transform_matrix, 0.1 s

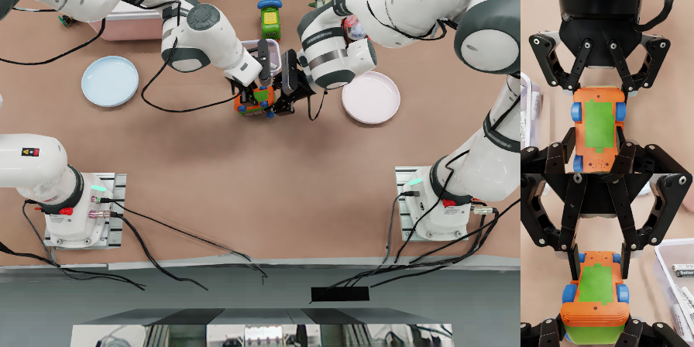R 283 -38 56, 2 73 -68, 100 -1 1, 61. L 287 3 87, 1 -29 -96, -100 -1 -1, 52. Camera -242 -14 1030, 28 0 -96, -2 -100 -1
right matrix: 0.003 1.000 0.017 0.283 0.680 -0.015 0.733 -0.038 0.733 0.009 -0.680 0.056; gripper: 0.061
left matrix: 0.008 -1.000 0.010 0.287 -0.958 -0.010 -0.288 0.003 0.288 -0.007 -0.958 0.087; gripper: 0.052

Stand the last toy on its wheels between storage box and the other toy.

right gripper: 0.021
left matrix: 0.008 -1.000 0.008 0.286 -0.960 -0.011 -0.281 0.015 0.281 -0.006 -0.960 0.114
